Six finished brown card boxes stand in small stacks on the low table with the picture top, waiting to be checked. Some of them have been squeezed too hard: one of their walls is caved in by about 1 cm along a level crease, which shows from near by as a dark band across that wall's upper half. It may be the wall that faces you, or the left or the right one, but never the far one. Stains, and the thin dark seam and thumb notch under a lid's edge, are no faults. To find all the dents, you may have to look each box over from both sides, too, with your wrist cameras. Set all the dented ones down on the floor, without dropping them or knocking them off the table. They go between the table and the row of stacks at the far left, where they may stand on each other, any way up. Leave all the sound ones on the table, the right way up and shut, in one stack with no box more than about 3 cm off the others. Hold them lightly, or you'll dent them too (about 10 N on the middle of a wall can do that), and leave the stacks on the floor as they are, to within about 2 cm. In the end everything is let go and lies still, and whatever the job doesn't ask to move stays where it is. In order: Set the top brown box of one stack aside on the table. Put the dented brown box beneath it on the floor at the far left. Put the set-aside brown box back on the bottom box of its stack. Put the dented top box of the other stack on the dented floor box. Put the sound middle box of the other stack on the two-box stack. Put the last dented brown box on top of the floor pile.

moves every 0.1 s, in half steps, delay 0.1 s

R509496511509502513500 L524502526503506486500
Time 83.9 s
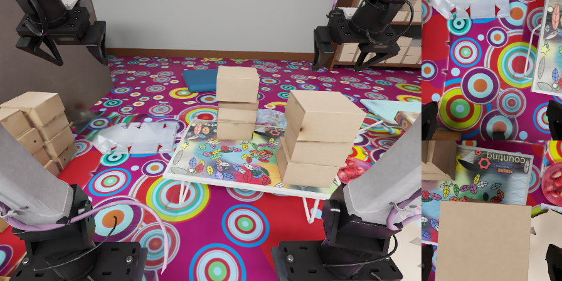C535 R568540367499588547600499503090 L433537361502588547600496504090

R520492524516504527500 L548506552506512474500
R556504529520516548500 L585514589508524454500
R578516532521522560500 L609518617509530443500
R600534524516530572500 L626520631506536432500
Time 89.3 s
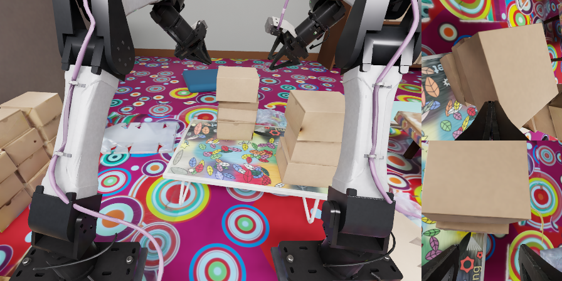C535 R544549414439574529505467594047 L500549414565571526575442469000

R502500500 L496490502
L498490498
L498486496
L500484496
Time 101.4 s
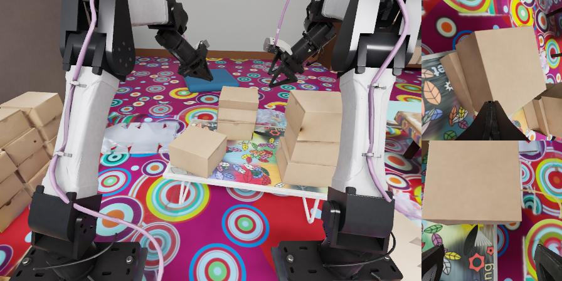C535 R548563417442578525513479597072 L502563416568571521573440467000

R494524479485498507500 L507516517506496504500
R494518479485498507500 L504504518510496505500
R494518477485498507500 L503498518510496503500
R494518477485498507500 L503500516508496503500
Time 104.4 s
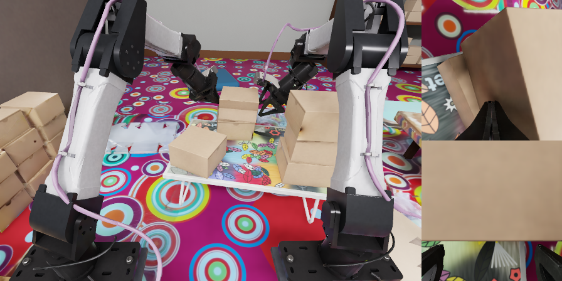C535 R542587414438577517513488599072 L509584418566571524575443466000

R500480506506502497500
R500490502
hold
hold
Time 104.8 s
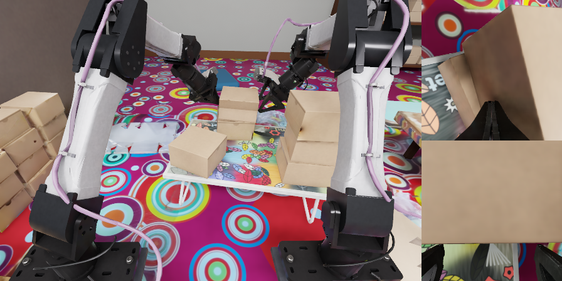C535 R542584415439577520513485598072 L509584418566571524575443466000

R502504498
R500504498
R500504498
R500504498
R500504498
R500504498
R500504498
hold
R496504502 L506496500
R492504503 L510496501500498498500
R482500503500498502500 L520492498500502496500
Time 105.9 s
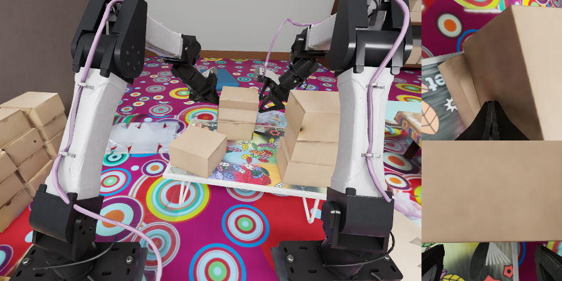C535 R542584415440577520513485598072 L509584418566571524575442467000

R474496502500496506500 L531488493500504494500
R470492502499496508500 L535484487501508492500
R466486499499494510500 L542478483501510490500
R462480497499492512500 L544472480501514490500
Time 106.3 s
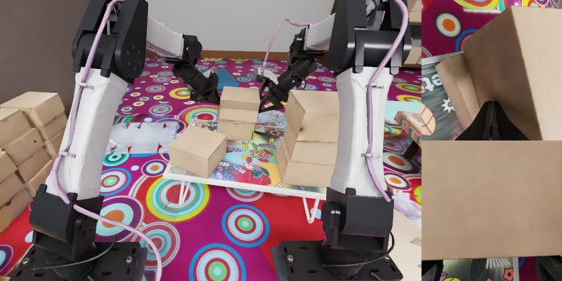C535 R541584415440577520513485598072 L510584418566571524575442468000

R458476495499492514500 L546464476501516488500
R456460492497494514500 L541446471499516488500
R455446488495494514500 L535430467499516488500
R439426489497498512500 L517408459501520486500
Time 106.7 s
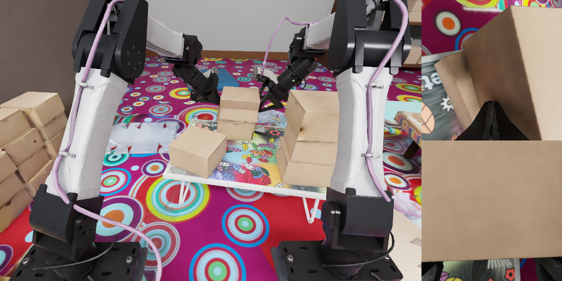C535 R541583414440578519513487598072 L509584417566572523575442468000

R425412490501500512500 L500390454503522486500
R397412487507504511500 L469382443505526484500
R377410488513508511500 L449374438510528481500
R363426483513510511500 L434384430510530479500
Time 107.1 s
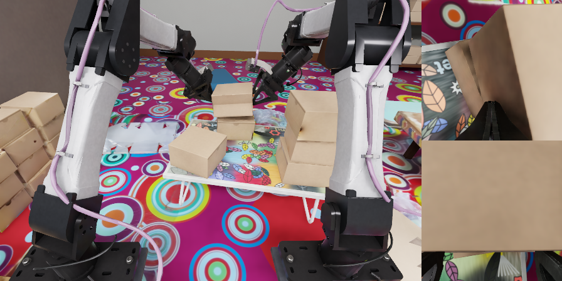C535 R532575411440578518515489598072 L502579415564574520576443469000

R357448480511512511500 L428406424510530481500
R357472478507512511500 L426432420505530482500
R359484478505514508500 L429446418503530482500
R361484479507514509500 L431450418504530480500
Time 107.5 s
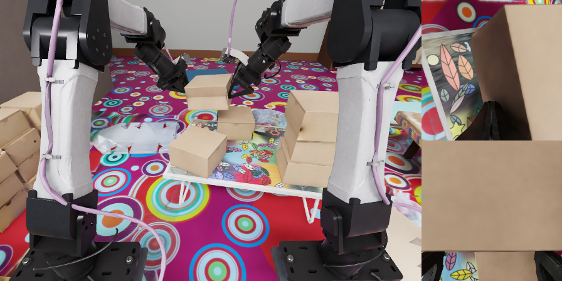C535 R512569404441578522519487597072 L482573409564574520575444465000

R361478479509514509500 L430448420506528480500
R359478478511514511500 L432448420506526480500
R359480480513514511500 L432452420506524480500
R359486480513512513500 L432462420505522482500
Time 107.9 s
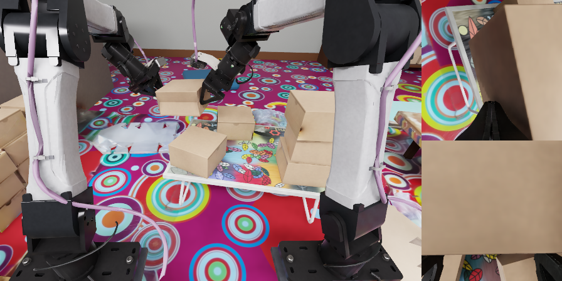C535 R493570396444580524524488596072 L462574403564575516574445462000

R357490478511510513500 L430472420503520482500
R357496482513510515500 L430484422503518484500
R355506486513508515500 L430496426503516486500
R356526492511508515500 L434512430501514486500
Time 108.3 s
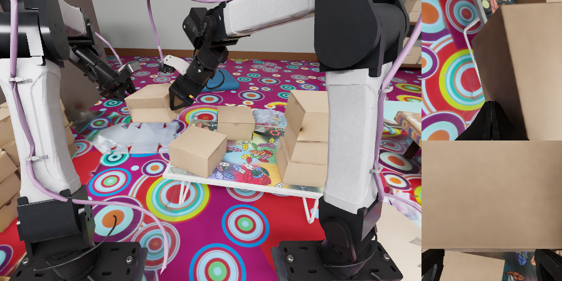C535 R473570387445579527526486596072 L444576395564576515574447458000

R358544496509510515500 L435526432499512486500
R360550496509512515500 L439542435497514488500
R356542496511512517500 L441556435493516487500
R358538498512516521500 L445564441493518487500
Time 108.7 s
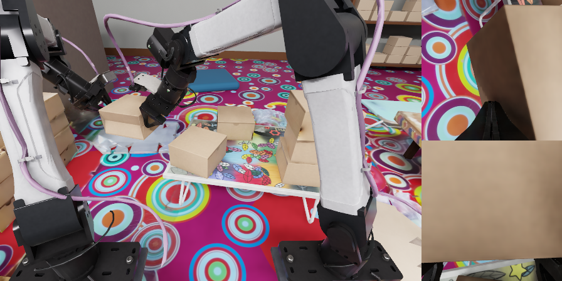C535 R457582380448581527529487595072 L427583388563576517574449455000

R359538502514518523500 L446568445493520489500
R367546505514524525500 L456576454493524489500
R375554512514528527500 L463580461495526490500
R384562517514530527500 L477588466495528490500
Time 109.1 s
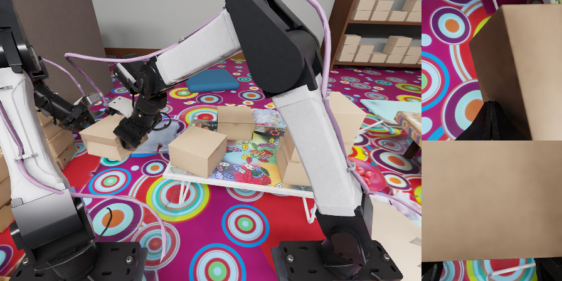C535 R443596373451582529534487593072 L413598383563577513571450451000

R392568519512532527500 L485594467493528489500
R400572524512530529500 L494598471491528489500
R406574526514530529500 L500602472491526487500
R413576527514524529500 L508602471489520485500
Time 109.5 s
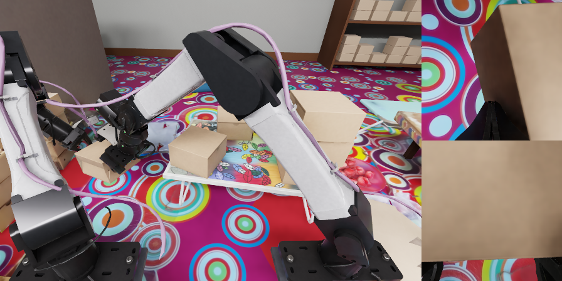C535 R434614369456584533545488589072 L406618382562578506566451443000

R415576529514520527500 L513602469489516485500
R421568532516514527500 L519592469487512485500
R425560534516510527500 L525584470485508483500
R433546535518508530500 L529568466484506481500
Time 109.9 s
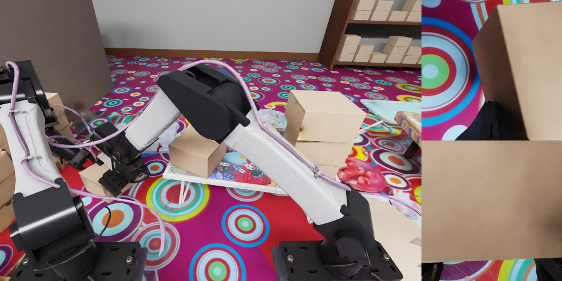C535 R430634367460585535551489585072 L403638382562579502563453438000

R435536537518504528500 L533558465484502481500
R439524535518504528500 L535542463484502481500
R439514537518502528500 L535530463482502480500
R445506534516502525500 L533518467484502481500
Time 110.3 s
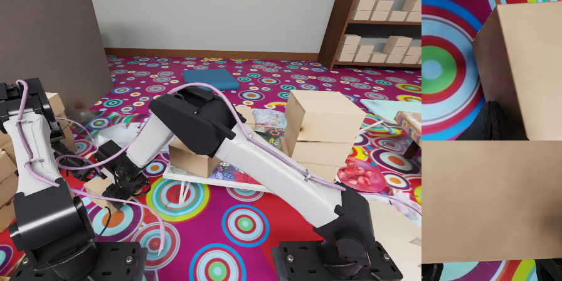C535 R430646367461585536552489585072 L403650382561579502562453437000

R451504530514502521500 L531512468486500481500
R472514518509502513500 L520504476489500485500
R489526509506502504500 L509502485495500490500
R502520500506502504500 L501492490493500487500
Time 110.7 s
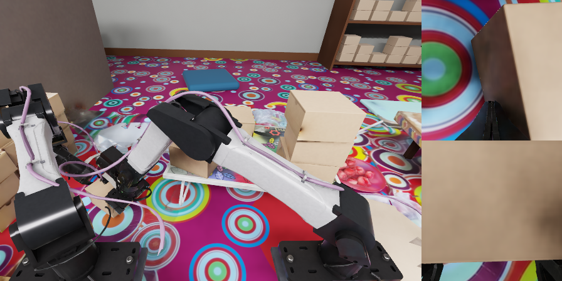C535 R430650367461585536552489585072 L402653383561579502562453437000

R517518491506502502500 L495484494493502487500
R529508484504502500500 L486466499493500487500
R531484485502502498500 L486448495491500487500
R502438500507502507500 L497444492491500489500
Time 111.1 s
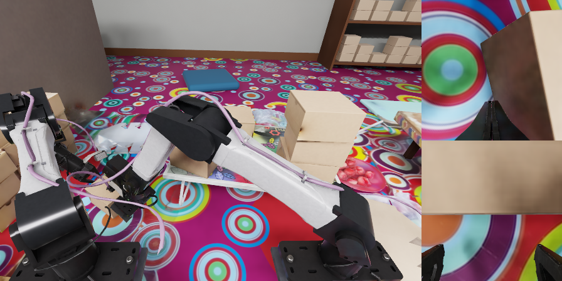C535 R437657362465588533551488585072 L399653386560580503562455436000

R477404514511502515500 L507450491489500489500
R468414517511502517500 L518464481489500487500
R475444516509502513500 L515466485491500489500
R485476511507502507500 L513470487493500491500
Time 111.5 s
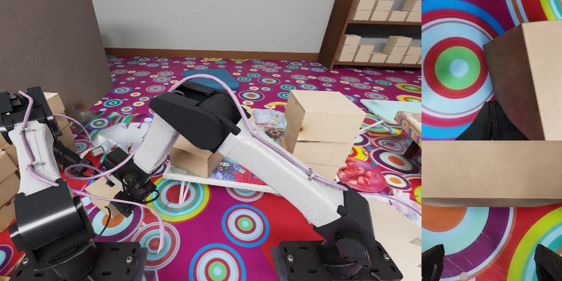C535 R437648362463586534552489585072 L397649387561579503562454437000

R493494507506502504500 L513472487493500491500
R494494505506502504500 L513472487493500491500
R493494507506502504500 L513472487493500491500
R489490509506502504500 L511472489493500491500
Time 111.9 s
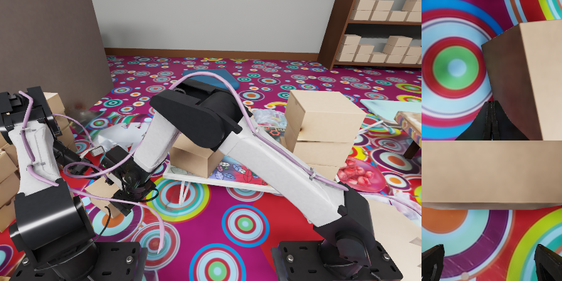C535 R437647362462586535552488585072 L398649387561579502562453437000

R489490509504502504500 L509474493495500494500
R491492507 L504478498
R494494505 L498482506
R494494503 L495486510
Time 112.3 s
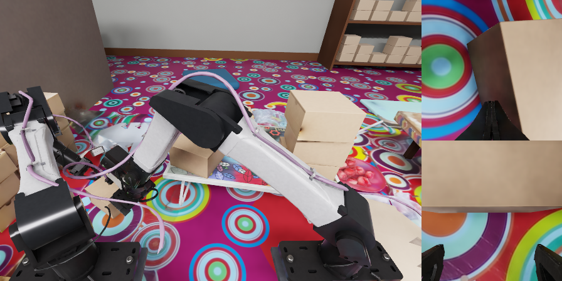C535 R436646363462585536552488584072 L400647384564577498560448439000

R494494503 L493490511
R496496504 L495494510
R496496502 L498498506
hold
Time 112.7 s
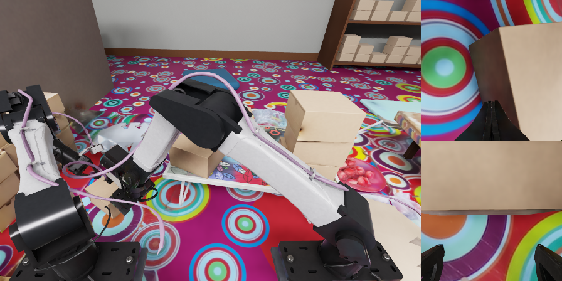C535 R436646363461584537553488584072 L399645385564577499560449439000

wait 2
R508470497500500496500 L504466498500498498500
R517442491499498492500 L506432497498498496500
R527392494505492486500 L508382495499494494500
R532354499511486483500 L510352495499490492500
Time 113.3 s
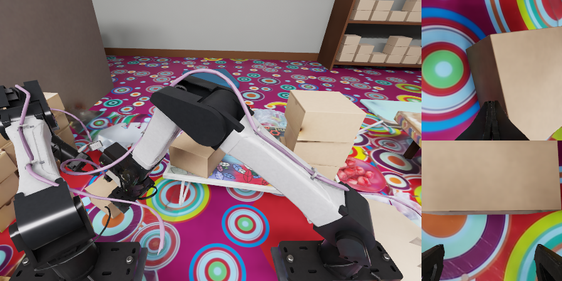C535 R436642363462585537553487584072 L399640386564577500561450438000

R542332505526474476500 L515338485503480488500
R553336510537464469500 L518338479505470484500
R574360504537464465500 L527352466503464482500
R586380501535466467500 L533366467503464484500
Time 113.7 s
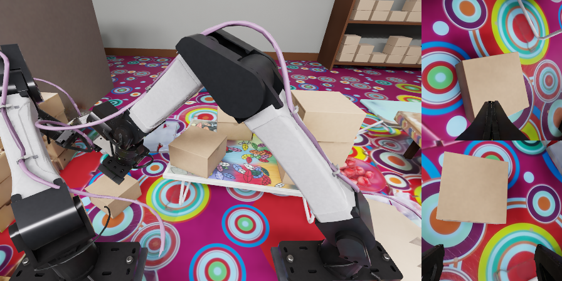C535 R437611366459580544543474586072 L401612385565575510564452440000

R611414487516476473500 L565396469495474488500
R628436476501486484500 L592420476489484491500
R651458472483498493500 L623446492478496496500
R661470471466506499500 L650460506472506498500
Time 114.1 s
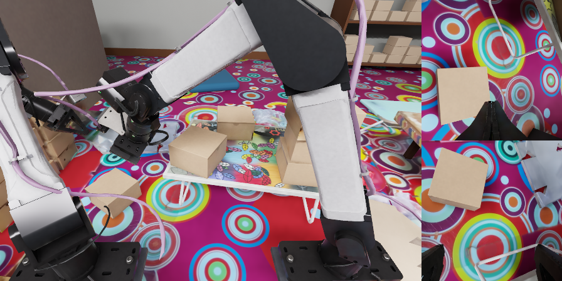C535 R451592364459578548532463587072 L411591379567572517568450447000

R665482473462508503500 L661474521472510500500
R665490473462506503500 L661484523472508502500
R665500469468502499500 L651488518476502502500
R661504467474494498500 L647490516482498503500
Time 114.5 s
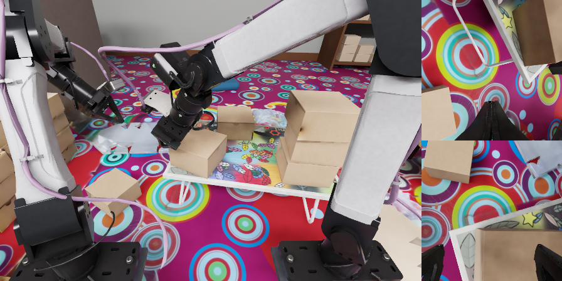C535 R477583365460581542542475587072 L438584382567574502562445445000

R647508468482490495500 L632492511488494501500
R633510469489486493500 L617492512492492499500
R607518473491486493500 L595502514496490498500
R590526475492488495500 L581512515498490498500
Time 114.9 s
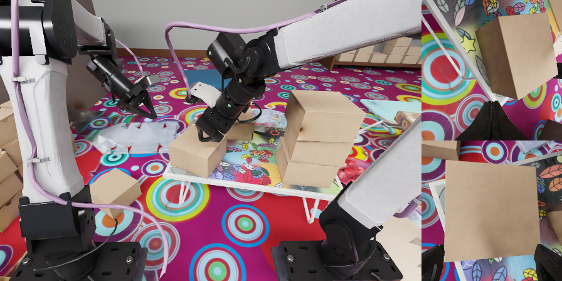C535 R501579365460582541545479587072 L462580382566575495560442445000

R566538477490492495500 L557526509498494500500
R550548478490496495500 L540534503500498500500
R526542478490494497500 L520530506
R512534481490494497500 L507522509
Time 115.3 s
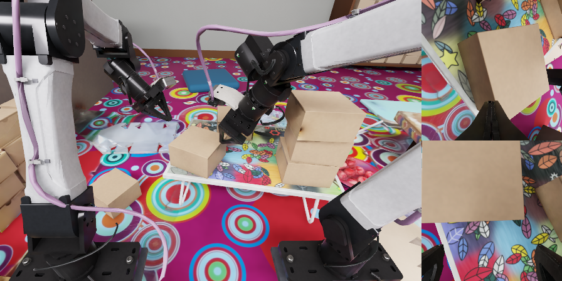C535 R512581364462583541546479586072 L471582381567574493560441446000

R503520486494494500500 L503514512
R501516488494494501500 L503512512
R501516488494494501500 L501512510
R501516488494494501500 L501512508
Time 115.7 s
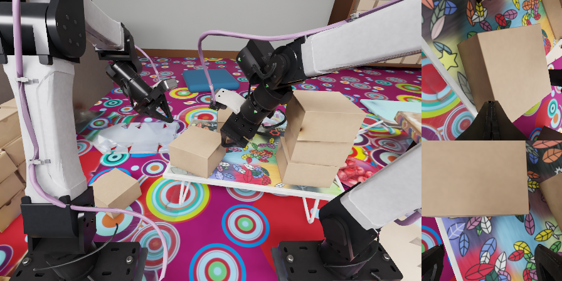C535 R513583364462584540545479587072 L471582381567574494560442446000

R501516488494496500500 L501510506
R501514490 L502508504
R500508494 L500504502
R500506496 L500504500
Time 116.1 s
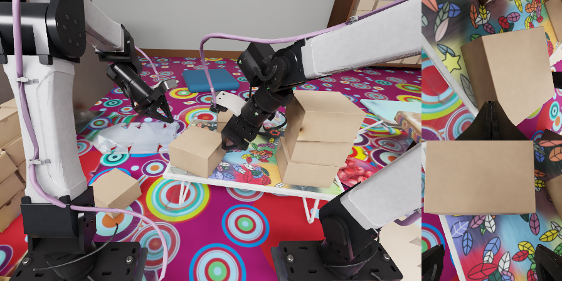C535 R513584362461584537544481588072 L472583382567574496561442446000

R500504498 L500504498
R502504498
R502504500
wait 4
R495516508504500502500 L501520506502500500500
R491528517508500505500 L501540512506500500500
R484552523510500505500 L507566513
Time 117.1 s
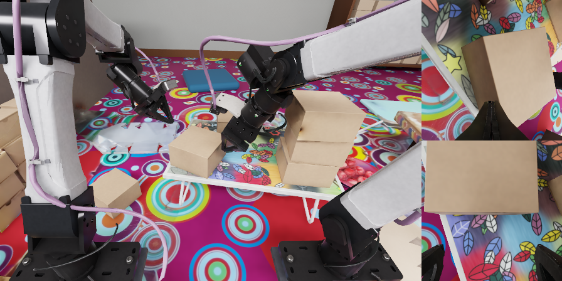C535 R513586362461584537543482588072 L472584382567574496561442446000

R478562528511502507500 L511584515506498500500
R472560528510502505500 L519588508502498500500
R467554529508502505500 L524582500500498500500
R466532525508502505500 L525558494500500500500
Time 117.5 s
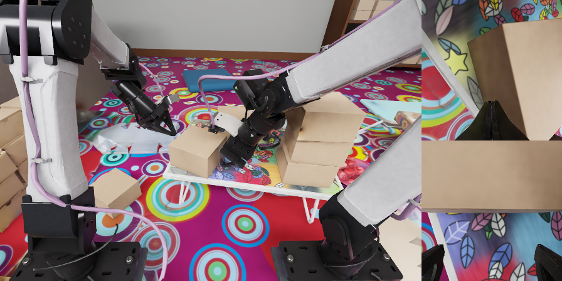C535 R512599362462586535543483589072 L473596381567574496561442446000

R470520518504502502500 L523538490498500500500
R481504512 L514522497
R487496513 L508514503
R491490513506504502500 L503510506
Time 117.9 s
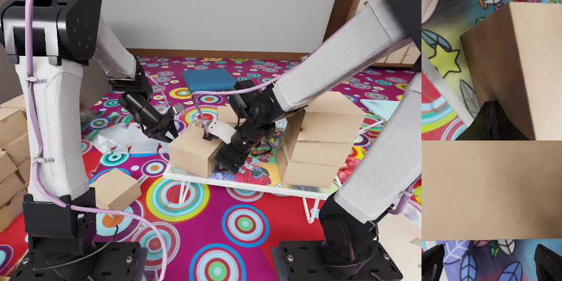C535 R510604363461586534542484589072 L477601378567574495561441447000

R491488513506502502500 L502508504
R491490511506502502500 L502508502
R491490511506502500500 L502508502
R493490509 L502508500
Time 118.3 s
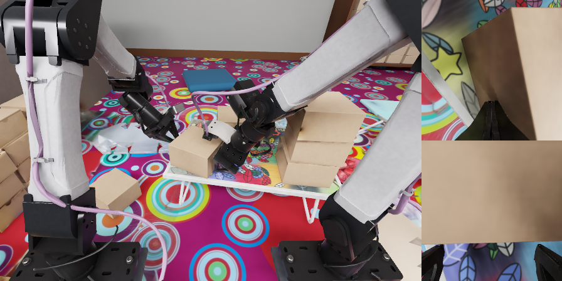C535 R509604364461585535542483589072 L477601379567574496561442447000

R495492510 L502508500
R497492508 L500506500
R497492508
R498494506
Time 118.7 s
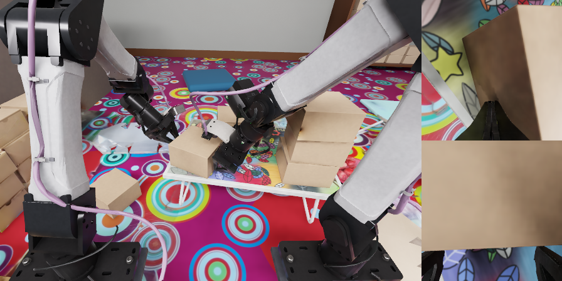C535 R509604364462585536543482588072 L477602379567574495561441447000

R498496502
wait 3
R496500502 L504498500
R492500505 L508498499
R483494511502500504500 L517496491498500498500
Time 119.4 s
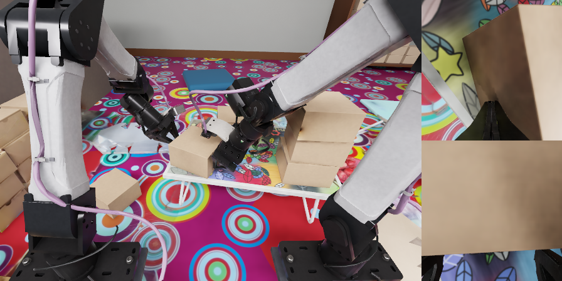C535 R508603365461585537543481588072 L477602379567574495561441447000

R477490514503500506500 L521494486496502496500
R471480514507496511500 L524490478495504494500
R466470517509494513500 L526484472493506491500
R464462517511494515500 L529478468489506491500
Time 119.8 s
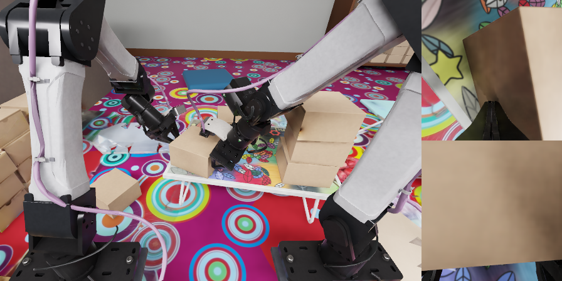C535 R507603366462585537544481588072 L478602379567574496562441447000

R460454519513492517500 L531474466487506489500
R465446515511492517500 L529460464487506489500
R467436513509490517500 L525446464485504489500
R467416513507488517500 L523420468485502491500
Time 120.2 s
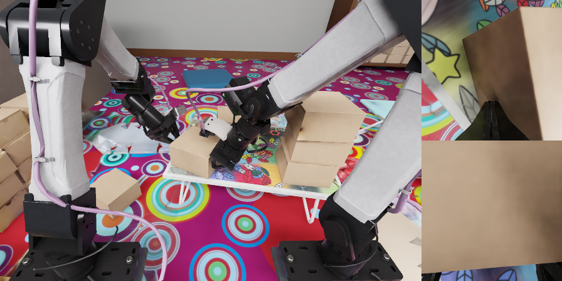C535 R508603365463586536543482588072 L478602378567574494562441448000

R467396515507484517500 L518396473485500491500
R461372529510476519500 L513370491487494491500
R457362537510466521500 L506358500487488491500
R458360553512458525500 L511362517487482491500
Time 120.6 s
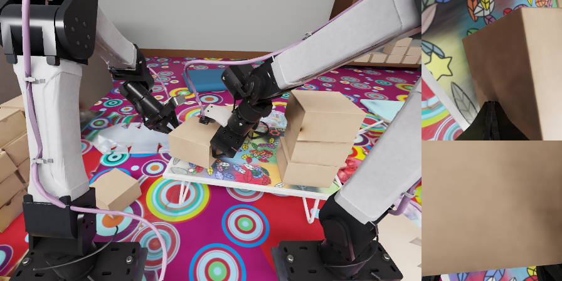C535 R507592368463586534542483589072 L477592380567574494563440451000

R461366559512450525500 L518370528487480493500
R478392566508448525500 L537386543491478493500
R492418570506446523500 L552400552491476493500
R509442567502444522500 L571428558491476493500
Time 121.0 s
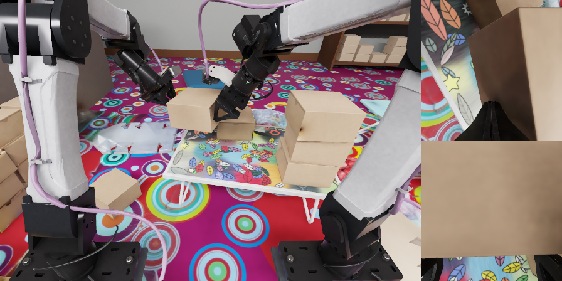C535 R507572382453581534531480593072 L477574392567574506569441457000

R519456562502444522500 L587450563491476493500
R529470557500446522500 L601466565495476492500
R534478553502446524500 L609472567499476492500
R542494550502450526500 L621484564503478490500
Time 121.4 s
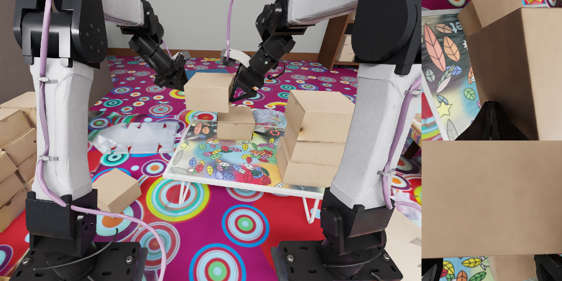C535 R518566399446580527517480596072 L486568403565575513574441468000

R548506548502456526500 L629492563507480491500
R543528542500464524500 L626510551509488489500
R533540539500472524500 L619522544511494489500
R512550529502480522500 L596532530511502491500
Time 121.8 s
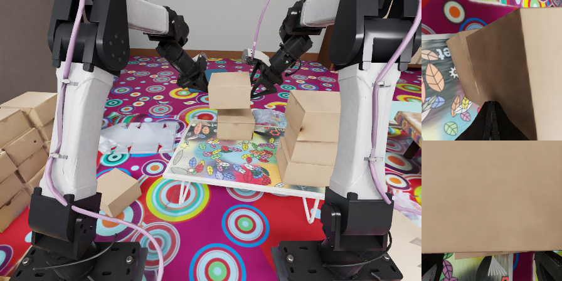C535 R533570411441578520506479598072 L501572412563575520577441476000

R496554522502486522500 L581538519511508491500
R477544510502488522500 L562532507509510491500
R466540501500490522500 L550528498509510491500
R464536493498492522500 L541524493507510493500
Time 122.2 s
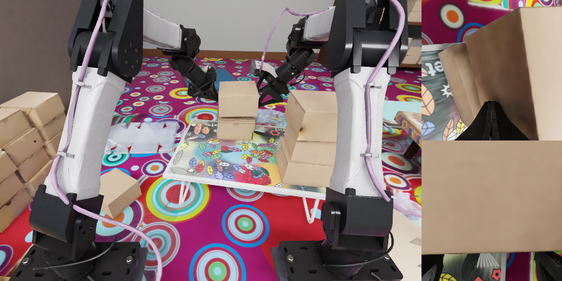C535 R539580416441578520504478598072 L507581416563574522577441477000

R469532491496494520500 L535520493504508494500
R481526490495496516500 L520514496504506498500
R493524489493496511500 L502514498504502502500
R507518483491496511500 L486506497
